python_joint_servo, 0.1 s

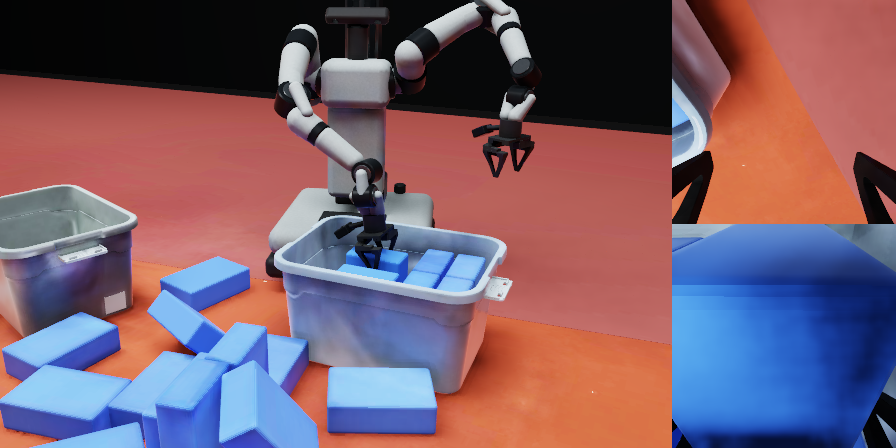R joints -62 -7 -94 -64 -115 -49 4, 417 118 199, 6 16 -99, -96 27 -1, 89. L joints -43 129 -56 -125 -25 -44 -39, 245 429 416, 0 0 -100, -76 64 0, 89. Torso joints 40. Base. Camera 1971 268 875, -93 -16 -34, -17 99 0
right.servo_j([-1.089, -0.125, -1.647, -1.116, -2.000, -0.863, 0.066])
right.gripper.move(0.089)
left.servo_j([-0.754, 2.252, -0.983, -2.177, -0.438, -0.771, -0.689])
left.gripper.move(0.089)
torso.move(0.040)
base.move(0.000, 0.000, 0.000)

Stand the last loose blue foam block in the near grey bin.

right.servo_j([-1.091, -0.121, -1.647, -1.129, -1.987, -0.865, 0.065])
right.gripper.move(0.090)
base.move(0.000, 0.000, 0.001)
